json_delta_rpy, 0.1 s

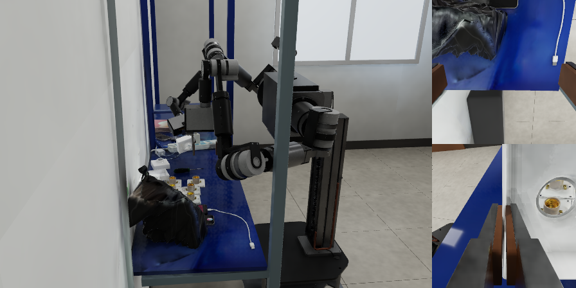R 438 -66 195, -35 81 -46, 94 28 -22, 2. L 421 455 337, 1 -1 -100, -100 3 -1, 74. Camera 526 1773 847, -10 -93 -34, -99 11 0

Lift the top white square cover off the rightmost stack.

{"right": {"position": {"x": 3.9, "y": 6.8, "z": 19.0}, "rotation": {"roll": 6.6, "pitch": 0.0, "yaw": -1.8}, "grip": 0.00}}
